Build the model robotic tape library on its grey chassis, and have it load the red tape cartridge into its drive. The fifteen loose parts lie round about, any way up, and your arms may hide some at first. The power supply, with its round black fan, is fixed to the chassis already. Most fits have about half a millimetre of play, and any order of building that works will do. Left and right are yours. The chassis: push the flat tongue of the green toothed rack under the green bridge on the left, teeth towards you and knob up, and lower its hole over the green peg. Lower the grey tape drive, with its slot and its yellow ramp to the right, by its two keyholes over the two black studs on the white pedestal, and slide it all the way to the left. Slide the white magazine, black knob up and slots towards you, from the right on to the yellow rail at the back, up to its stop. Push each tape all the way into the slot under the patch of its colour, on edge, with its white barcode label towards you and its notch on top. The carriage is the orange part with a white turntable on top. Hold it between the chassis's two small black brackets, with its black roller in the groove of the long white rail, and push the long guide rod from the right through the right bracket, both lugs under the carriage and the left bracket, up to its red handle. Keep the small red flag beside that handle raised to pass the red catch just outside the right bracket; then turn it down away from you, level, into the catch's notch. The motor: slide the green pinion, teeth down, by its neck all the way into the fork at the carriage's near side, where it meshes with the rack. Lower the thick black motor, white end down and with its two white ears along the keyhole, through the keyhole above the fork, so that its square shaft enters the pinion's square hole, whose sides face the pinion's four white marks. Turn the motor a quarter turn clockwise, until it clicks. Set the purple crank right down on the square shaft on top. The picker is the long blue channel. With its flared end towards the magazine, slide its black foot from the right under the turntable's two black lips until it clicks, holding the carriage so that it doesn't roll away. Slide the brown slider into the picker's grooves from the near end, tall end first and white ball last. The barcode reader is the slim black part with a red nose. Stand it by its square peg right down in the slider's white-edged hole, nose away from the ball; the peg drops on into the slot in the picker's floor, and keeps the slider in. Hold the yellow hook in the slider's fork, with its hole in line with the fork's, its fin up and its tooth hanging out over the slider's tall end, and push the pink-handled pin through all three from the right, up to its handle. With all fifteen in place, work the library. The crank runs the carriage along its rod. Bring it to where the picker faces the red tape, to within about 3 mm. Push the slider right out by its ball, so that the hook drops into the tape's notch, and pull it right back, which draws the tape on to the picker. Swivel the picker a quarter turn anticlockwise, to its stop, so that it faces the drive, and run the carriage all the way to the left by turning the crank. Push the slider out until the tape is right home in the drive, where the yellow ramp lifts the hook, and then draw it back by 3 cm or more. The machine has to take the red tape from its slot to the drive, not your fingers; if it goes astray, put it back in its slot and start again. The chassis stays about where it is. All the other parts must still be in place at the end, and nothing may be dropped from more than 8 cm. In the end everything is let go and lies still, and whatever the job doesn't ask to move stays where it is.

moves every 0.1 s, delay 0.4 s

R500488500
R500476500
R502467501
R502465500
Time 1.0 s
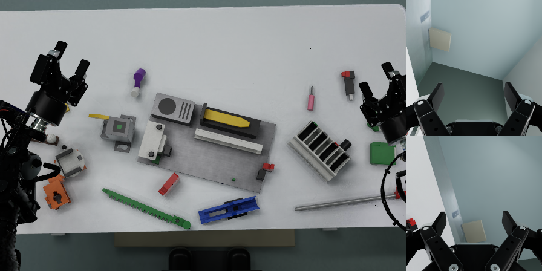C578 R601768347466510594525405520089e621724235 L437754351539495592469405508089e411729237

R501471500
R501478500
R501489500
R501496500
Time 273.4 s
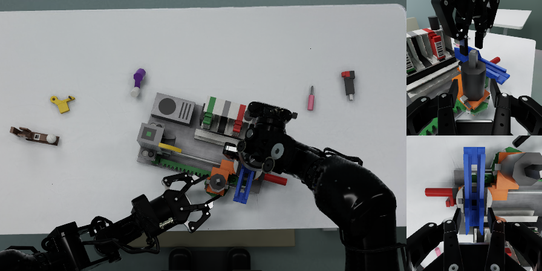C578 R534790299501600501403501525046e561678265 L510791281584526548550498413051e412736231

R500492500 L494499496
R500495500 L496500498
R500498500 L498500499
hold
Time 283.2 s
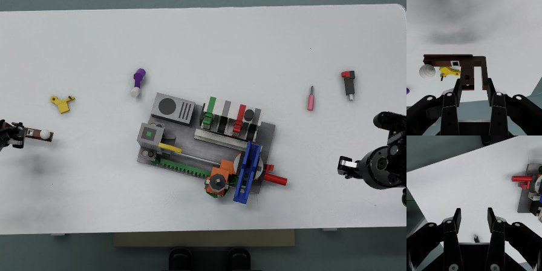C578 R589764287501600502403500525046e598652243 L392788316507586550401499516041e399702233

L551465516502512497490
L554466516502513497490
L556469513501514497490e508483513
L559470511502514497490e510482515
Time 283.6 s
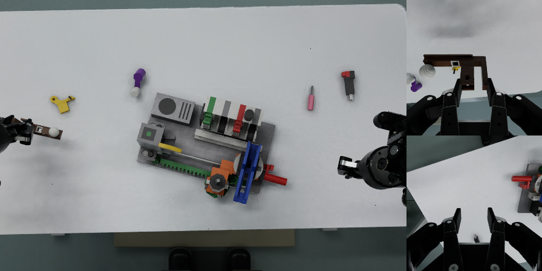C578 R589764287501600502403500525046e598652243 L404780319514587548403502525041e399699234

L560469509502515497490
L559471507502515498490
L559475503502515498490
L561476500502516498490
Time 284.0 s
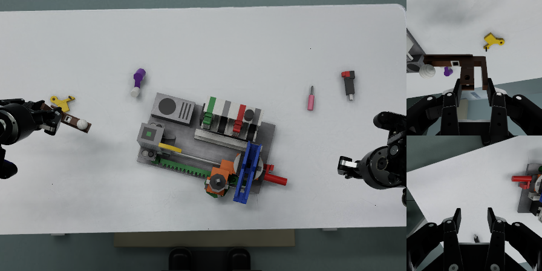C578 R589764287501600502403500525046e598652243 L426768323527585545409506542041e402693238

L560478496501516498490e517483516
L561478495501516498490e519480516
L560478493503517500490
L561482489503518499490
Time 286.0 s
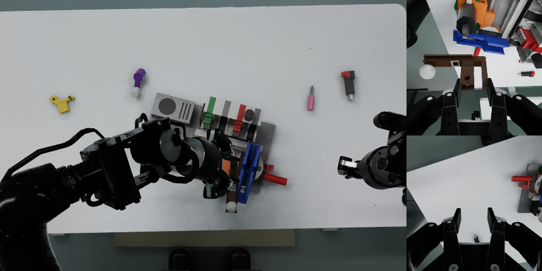C578 R589764287501600502403500525046e598652243 L524763282552585496510499600041e442679262

L504524495
L503519498
L501510500
L501504499
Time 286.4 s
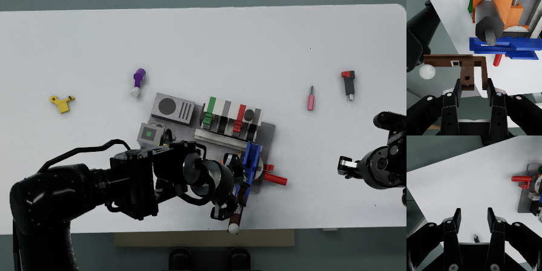C578 R589764287501600502403500525046e598652243 L527776274548587489523499597041e449684265

hold
hold
L500503500
L500506500
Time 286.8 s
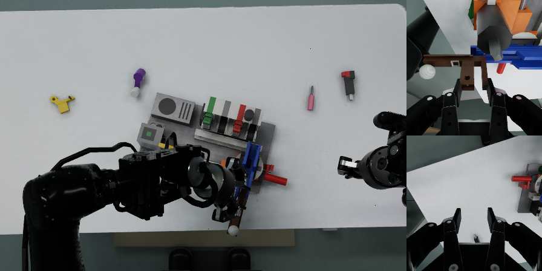C578 R589764287501600502403500525046e598652243 L528780273548587488524500597041e451688266

L499507500501500499490
L500507500
L499504499
hold
hold
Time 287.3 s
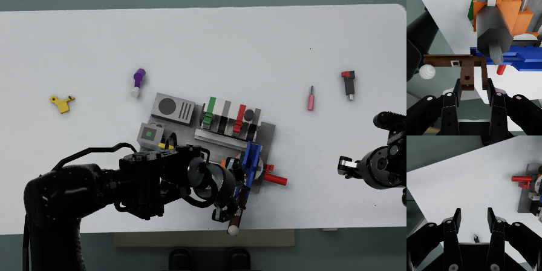C578 R589764287501600502403500525046e598652243 L528782274549587489524499597041e451689266

hold
L501500503
L502500506
L502501506
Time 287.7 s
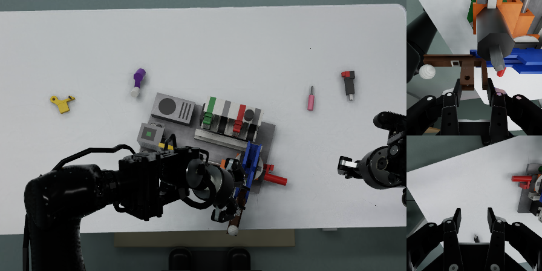C578 R589764287501600502403500525046e598652243 L528783273549587489524499597041e451690266

L502501506
L502500506
L502500506
L501501503
L501501503
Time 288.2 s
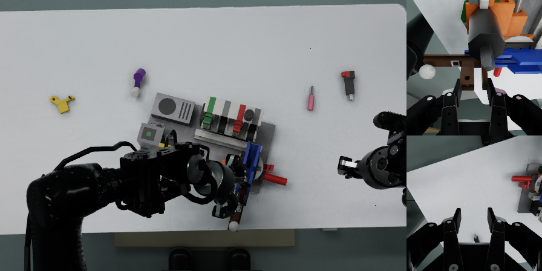C578 R589764287501600502403500525046e598652243 L528783276549587489524499597041e452690266

L502500505
L502500504
hold
Le497504500
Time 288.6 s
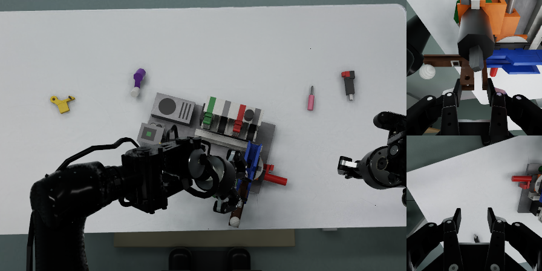C578 R589764287501600502403500525046e598652243 L529783278549587489524499597041e453691266

Le497504500
hold
hold
hold
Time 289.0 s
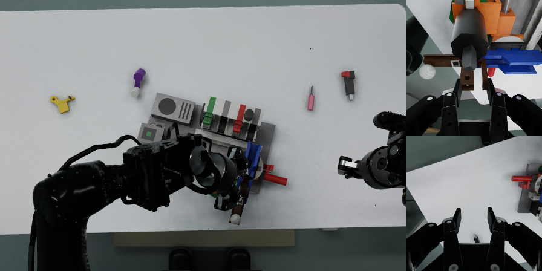C578 R589764287501600502403500525046e598652243 L529783279549587490524498597041e454691266

L500500505
L502500509
L504500510
L504501509
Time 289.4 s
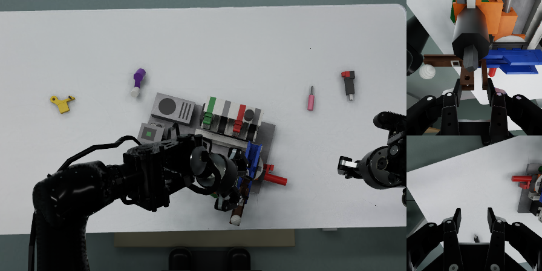C578 R589764287501600502403500525046e598652243 L529783279549587489524499597041e454692266

L503501509
L503501508
L502501506
L502501506
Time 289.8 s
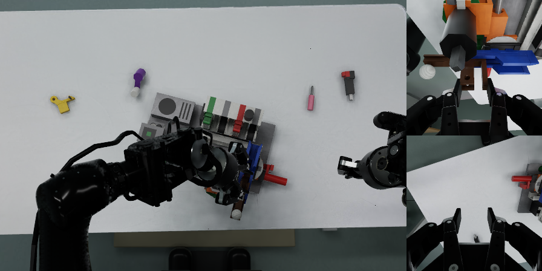C578 R589764287501600502403500525046e598652243 L530783283549587489523499597041e455693266

L502501507
L503501507
L502501504
hold
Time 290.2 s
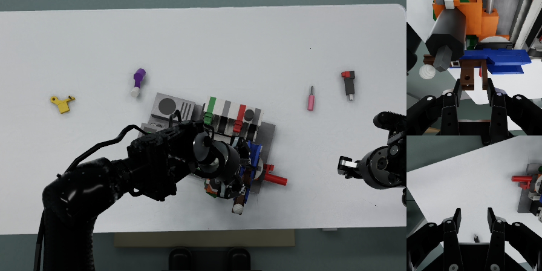C578 R589764287501600502403500525046e598652243 L531783286549587489524499597041e457694266

hold
hold
hold
hold
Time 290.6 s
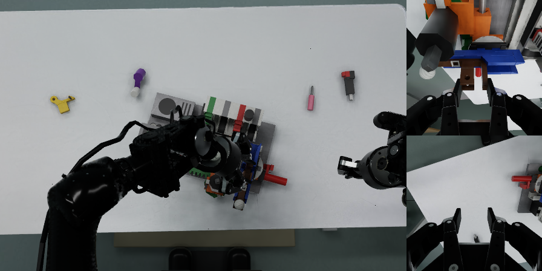C578 R589764287501600502403500525046e598652243 L531783288549587489523499597041e458695266

hold
L500500500500500500514
L500499500500500500514
L500499500500500500512
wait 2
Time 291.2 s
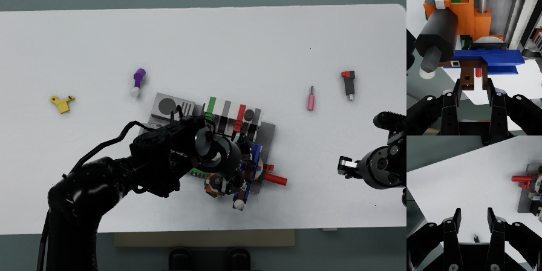C578 R589764287501600502403500525046e598652243 L531783288549587489524499597041e458695266

hold
hold
L494490501
L489481502
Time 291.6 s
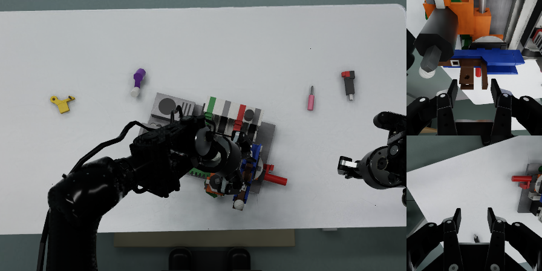C578 R589764287501600502403500525046e598652243 L531783288549587489524498597053e457694266

L486476505
L486475505
L492485504
L497495503
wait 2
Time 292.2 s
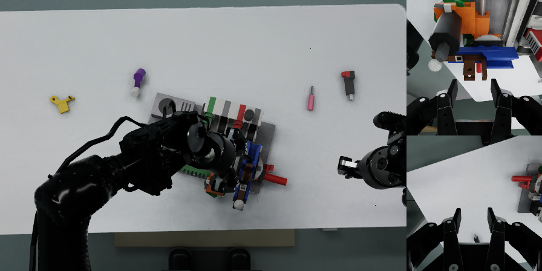C578 R589764287501600502403500525046e598652243 L526775289549587489524499597053e454689266

L489498501502502500490
L478496503503505500490
L461494509507508499494
L451492512510512499500e477477491
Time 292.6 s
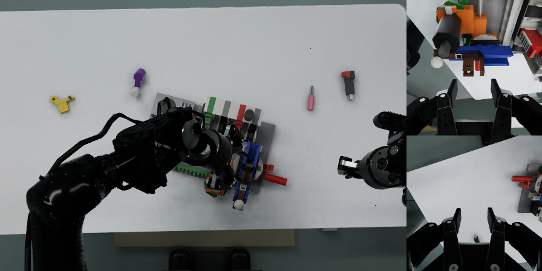C578 R589764287501600502403500525046e598652243 L526774289549587489524498597053e452686265

L445494513512512499500
L446494513515513498500
L448495512517513497500
L449497512518511496500
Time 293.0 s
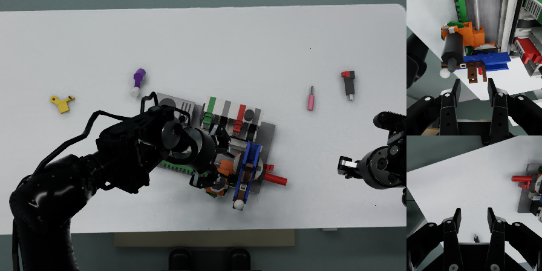C578 R589764287501600502403500525046e598652243 L512772291549587490537490593044e445681263

L453499510520509496500
L455501510522507497500e466494479
L458503508524505498500e468497478
L460504509526503500500
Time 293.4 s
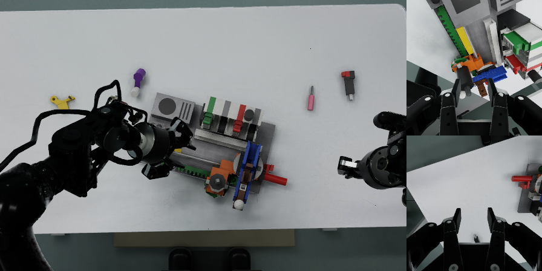C578 R589764287501600502403500525046e598652243 L491771296551586502554466577044e432676257

L463508508525500503500
L464511508525497506500
L466515507523495510500
L466518506521494513500
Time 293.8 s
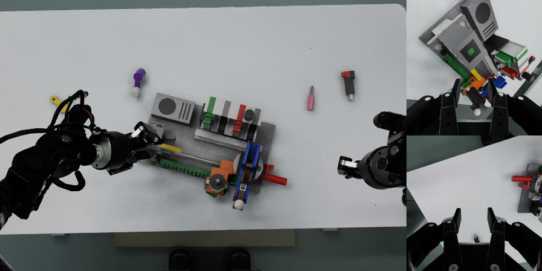C578 R589764287501600502403500525046e598652243 L473772301554580528561441553044e419675250

L468520506518494516500
L469522505516493518500
L472524505513494520500e508528516
L471526505510494522500
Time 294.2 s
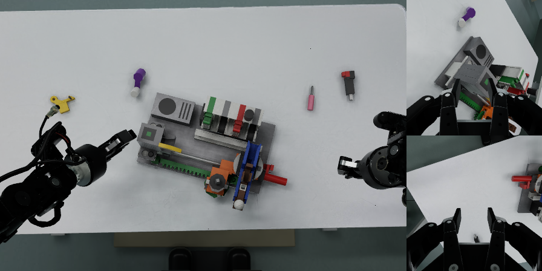C578 R589764287501600502403500525046e598652243 L458777307540570559568434533044e413680247

L468526508507493523500
L463527508506491524500e469575463
L445529510506487528500e484568473
L434532511506486531500e500558487
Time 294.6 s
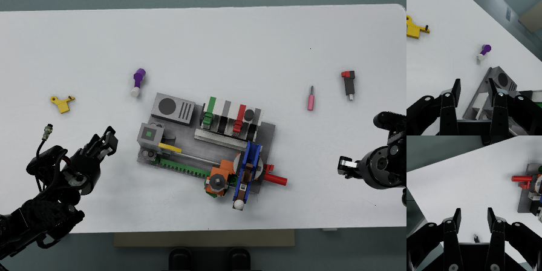C578 R589764287501600502403500525046e598652243 L445785311514562577583450526044e412691249

L445532507502489527500e511543499
L467530503498493518500
L480520510500497513500
L484516512500499510500
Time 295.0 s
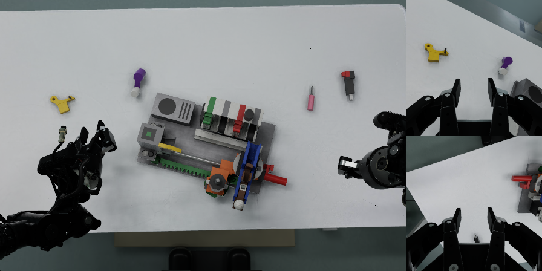C578 R589764287501600502403500525046e598652243 L431792318486554583592477531044e409709245

L490513512500500505500
L494511512
L498507507e501509496
L500503502e499506496
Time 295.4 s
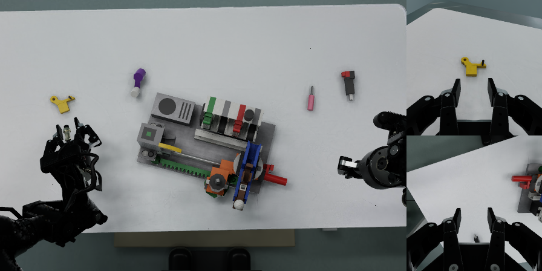C578 R589764287501600502403500525046e598652243 L419801321468550581593497538044e414720246

L499503498
L499502499
hold
hold
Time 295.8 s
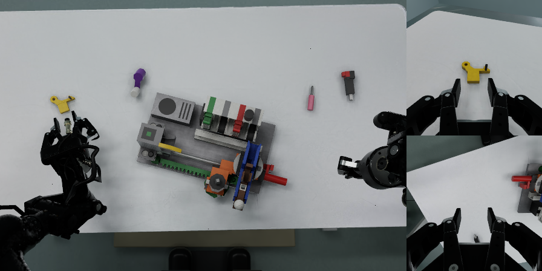C578 R589764287501600502403500525046e598652243 L418804324468549581593498537044e416723246

hold
hold
hold
L497504506
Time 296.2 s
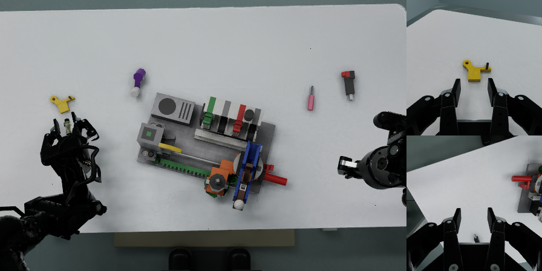C578 R589764287501600502403500525046e598652243 L418804324468549581593498537044e416724246

L495507511
L495508511
L497507509
L498505507
L499503504
L499503503
L498504504
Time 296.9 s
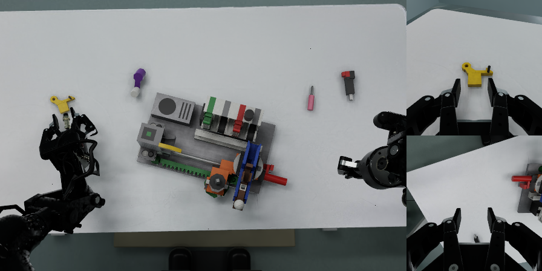C578 R589764287501600502403500525046e598652243 L416807328468549581593499537044e418726246

L498504505
L498504506
L499503504e502507496
L500501501500499500460e500505496
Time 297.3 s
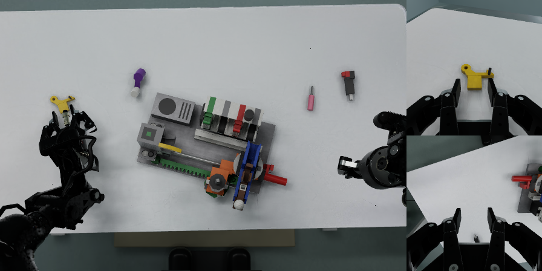C578 R589764287501600502403500525046e598652243 L415808330468549581593499537044e419728246

L499502498499499500460
L500501499499500500469
L501501500500500500477
L501501500500500500477
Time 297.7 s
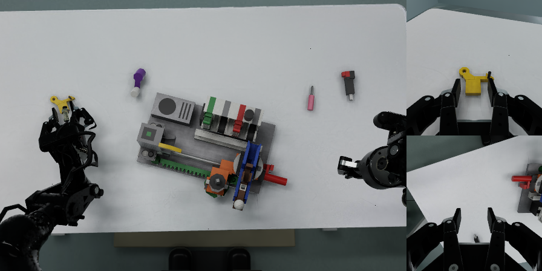C578 R589764287501600502403500525046e598652243 L415809332468549581593499538031e420730246

L500501500500500500477
L500500499
L500500499
L500501500
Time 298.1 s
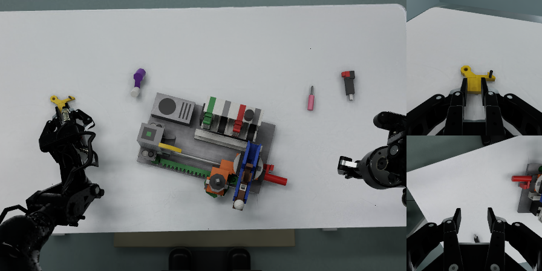C578 R589764287501600502403500525046e598652243 L415809332467549581592499538023e420730246

L500500500
hold
L500490500
L500480500
L498467502
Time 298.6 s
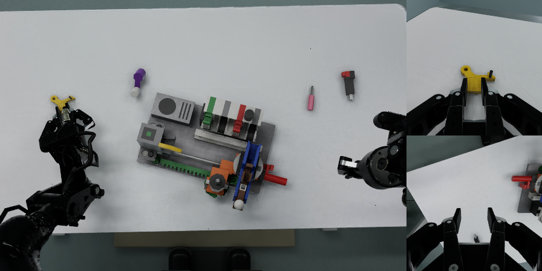C578 R589764287501600502403500525046e598652243 L415809332468549581593499538023e420730246

L497462503
L497474503
L497489503
L498497501
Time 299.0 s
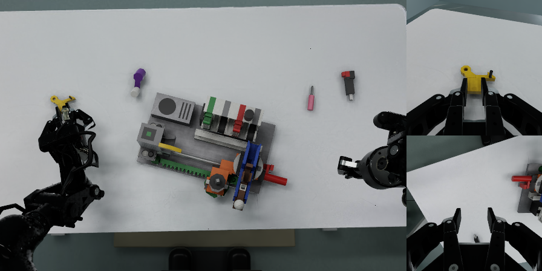C578 R589764287501600502403500525046e598652243 L416803331468550580593499538023e417726246

L499498501
L499498501
L499498502
L499498502
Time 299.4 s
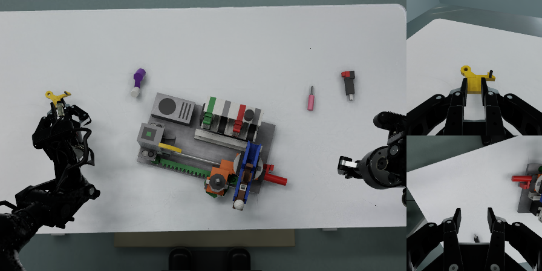C578 R589764287501600502403500525046e598652243 L415797332468550581593499538023e414720246

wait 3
L506492498499498497490
L513485495498496495490
L524475493496494491490
L532468491495493489490
L541455497497494488490
L547458495495493486490
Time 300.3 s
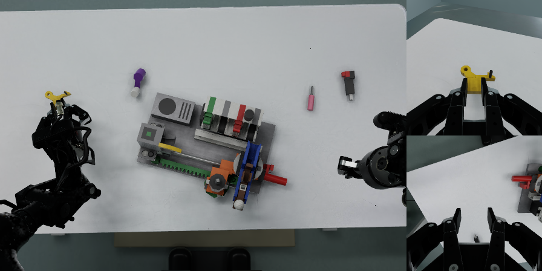C578 R589764287501600502403500525046e598652243 L417794331467552579591496541023e415715248

L546464491494493486490e522450511
L547465492494494486490
L547468491493494486490
L547470489492493485490e520463500
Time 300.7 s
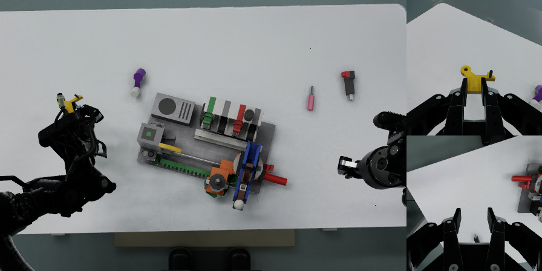C578 R589764287501600502403500525046e598652243 L430783324467567567582485555023e420696255

L548473488492494485490
L548473489492495486490
L547478486491495485490e521473497
L548479489491495486490
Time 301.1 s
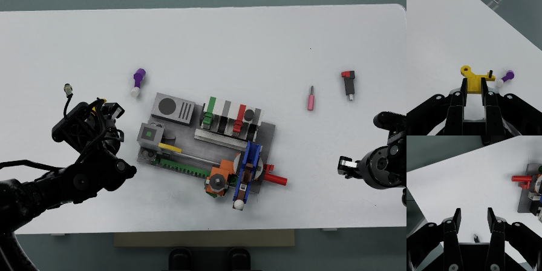C578 R589764287501600502403500525046e598652243 L448771318476581554570476568023e427680257

L547482488491495486490
L548485486490495485490
L548489485489495485490e525484498
L548490486490495486490
